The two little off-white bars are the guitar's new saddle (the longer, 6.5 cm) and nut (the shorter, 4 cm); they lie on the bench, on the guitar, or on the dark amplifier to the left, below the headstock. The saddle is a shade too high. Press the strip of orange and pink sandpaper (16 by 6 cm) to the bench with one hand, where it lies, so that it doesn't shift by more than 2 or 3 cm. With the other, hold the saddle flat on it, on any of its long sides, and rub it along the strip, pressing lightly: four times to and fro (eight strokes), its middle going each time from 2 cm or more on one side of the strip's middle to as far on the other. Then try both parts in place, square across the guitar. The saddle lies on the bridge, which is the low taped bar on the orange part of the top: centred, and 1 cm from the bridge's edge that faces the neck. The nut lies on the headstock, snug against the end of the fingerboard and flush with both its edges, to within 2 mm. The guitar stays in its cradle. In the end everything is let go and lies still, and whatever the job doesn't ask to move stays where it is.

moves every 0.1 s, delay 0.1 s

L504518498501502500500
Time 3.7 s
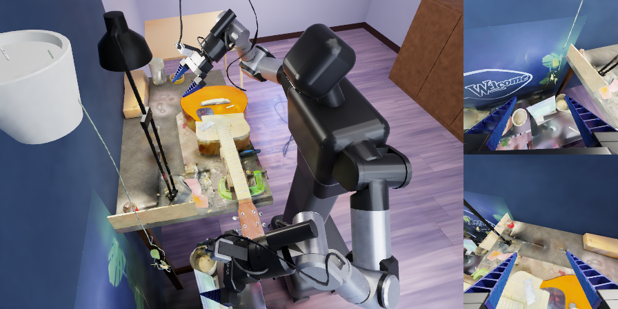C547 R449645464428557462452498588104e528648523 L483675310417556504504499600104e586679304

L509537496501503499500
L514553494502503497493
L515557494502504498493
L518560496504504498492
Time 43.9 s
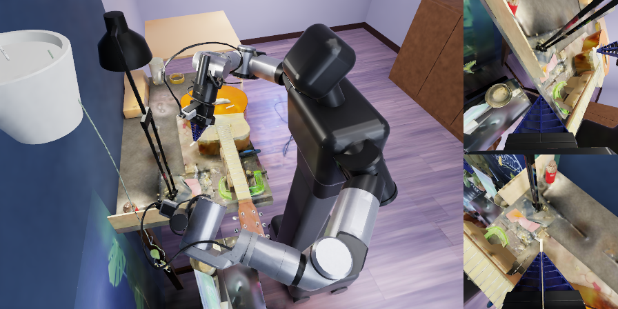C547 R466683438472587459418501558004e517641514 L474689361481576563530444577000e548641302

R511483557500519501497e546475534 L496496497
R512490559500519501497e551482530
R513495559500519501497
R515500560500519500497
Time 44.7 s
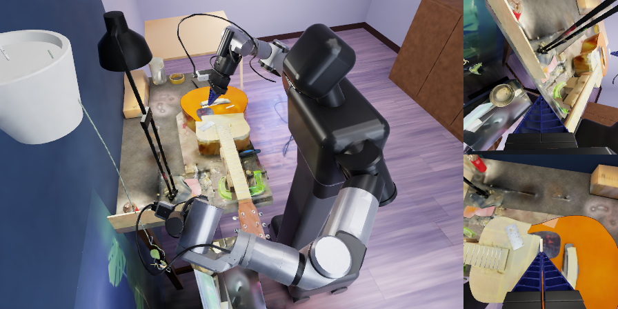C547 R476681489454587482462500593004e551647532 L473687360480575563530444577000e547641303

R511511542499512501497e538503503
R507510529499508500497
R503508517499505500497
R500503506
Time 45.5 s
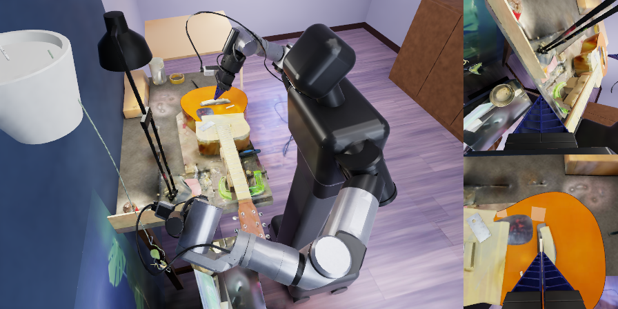C547 R481686506452587489478500597004e565650533 L473687360480575563530444577000e547641303

R499498499
R499498498
R499498498
R498499498
R498499498
R499499498
R499498499
R499498499
R499499499
R499499498
R499499498
R499499499
R499499499
R499499498
R499499498
R499499498
R499499498
R499499499
R499499499
hold
R499501500
R499504500
R499505500
R500506500e507495501
R500506500500499501497e508494501
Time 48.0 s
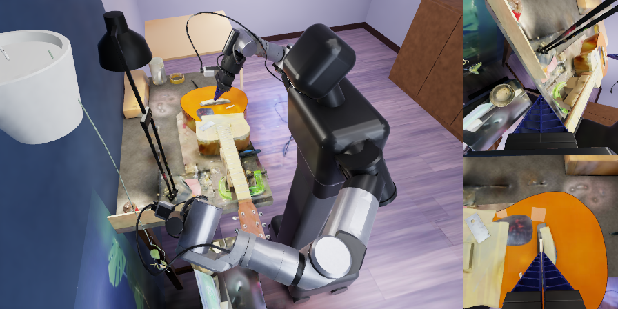C547 R480688506452587489478500598004e566651533 L473687360480575563530444577000e547641303

R501503501
R500501500
R499502500
R499503500
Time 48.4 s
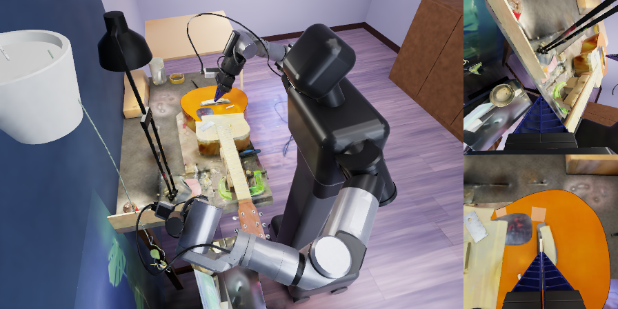C547 R481689506451586488477500597004e568650533 L473687360480575563530444577000e547641303

R500503500
R500503500
R500503500
R500500500
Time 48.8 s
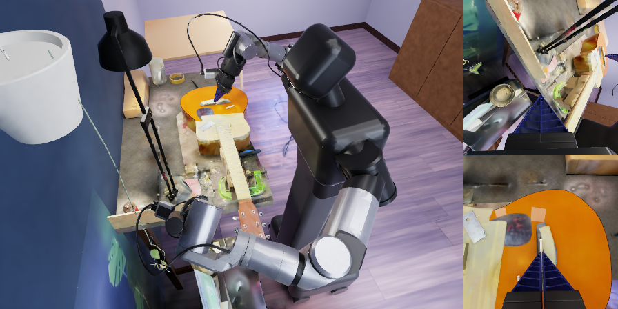C547 R480690506451586488477500597004e568650533 L473687360480575563530444577000e547641303

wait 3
R501500500
R502500500
R502500500500500500515
R501500500500500500515
R501500500500500501510
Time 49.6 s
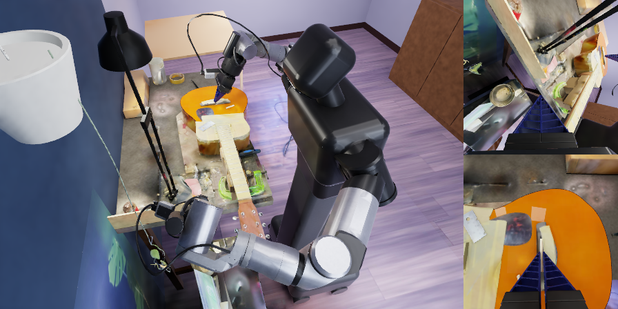C547 R481690506451586488477500597012e568650533 L473687360480575563530444577000e547641303

hold
hold
R499499501
R500492500500505500500
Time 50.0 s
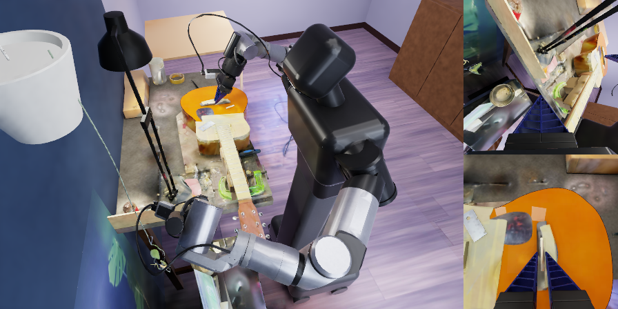C547 R481690506451586488477500597017e568650533 L473687360480575563530444577000e547641303

R502486499500510499500
R503485498500518499507
R505488497499526498507
R508491495499527498514e488470504
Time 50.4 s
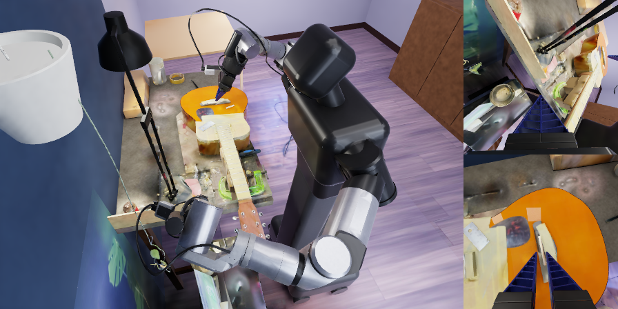C547 R483686506451587498501502600022e566646534 L473687360480575563530444577000e547641303

R509492494499527498511e487466503
R512495494499528497516
R513497495500528497512
R515500494499527497519
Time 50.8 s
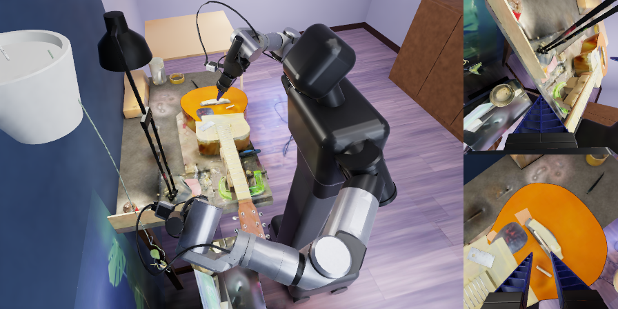C547 R487683504458589517544504590041e559633534 L473687360480575563530444577000e547641303

R516501493499527497514
R519502492499528496508e481469493
R521502492499528496500e483470492
R516505495500521498500
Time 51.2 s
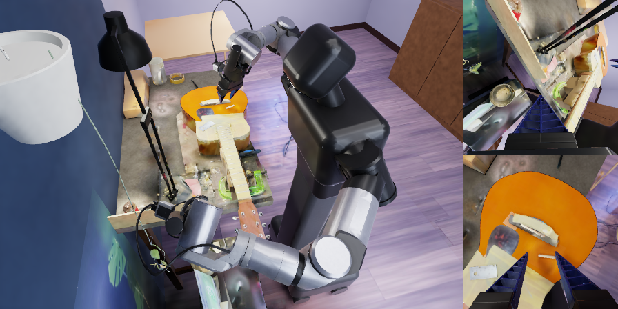C547 R495684501473592530578503562057e551622532 L473687360480575563530444577000e547641303

R511509497500514499500
R507507498500507499500
R502502499
hold
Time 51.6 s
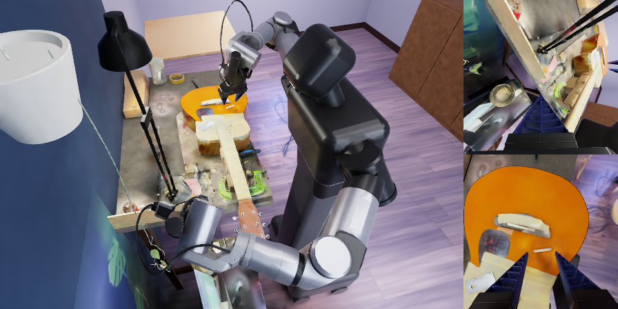C547 R499686500480592534588502547058e548618531 L473687360480575563530444577000e547641303

hold
hold
R501503500499498499500
R501505500499496500500
R500506501500496500500
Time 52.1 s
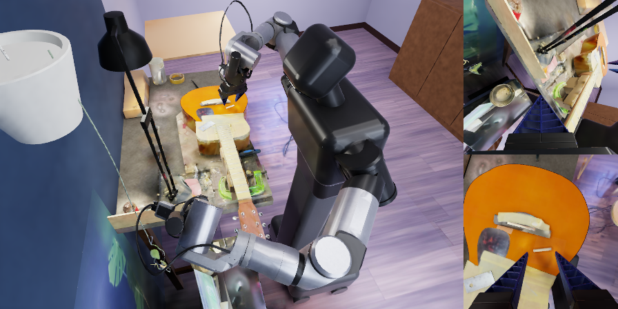C547 R499686500480592533587501549058e548618531 L473687360480575563530444577000e547641303

R501507500500496500500
R501507501500496500500
R501506501500496500500
R501506500
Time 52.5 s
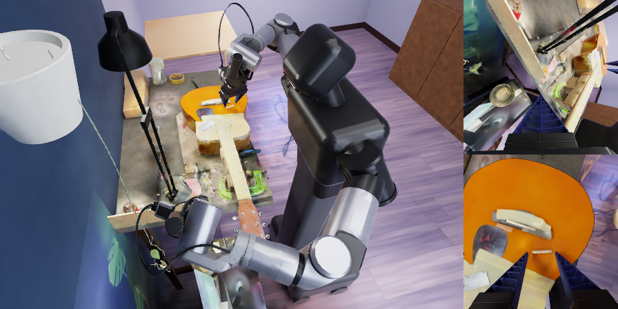C547 R499689500478592532584501554058e550620532 L473687360480575563530444577000e547641303

R501506500
R500505500
R500504500e502494499
R500504500e502494499
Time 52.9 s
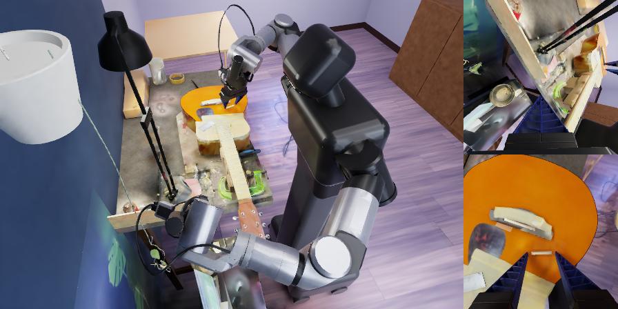C547 R499691500478592532583501555058e550620532 L473687360480575563530444577000e547641303

R500503500
R500500500
R500500500
hold
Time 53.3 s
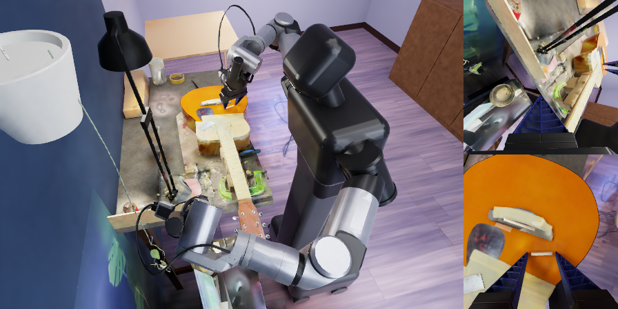C547 R499692500477592532583501555058e551619532 L473687360480575563530444577000e547641303

R500499500
hold
R500499500500500500478
R500499500500500500478
R500499500500500500488
R499500500500500501495
